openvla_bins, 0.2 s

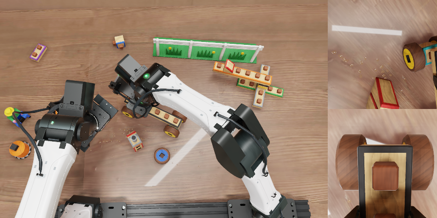R -75 -16 880, -22 21 95, 45 -85 29, 31. L -184 35 771, 3 -3 100, 63 -77 -4, 93. Camera 903, 0 -33 -94

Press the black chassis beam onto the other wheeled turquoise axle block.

129 129 130 127 129 128 0 128 128 128 128 128 128 255
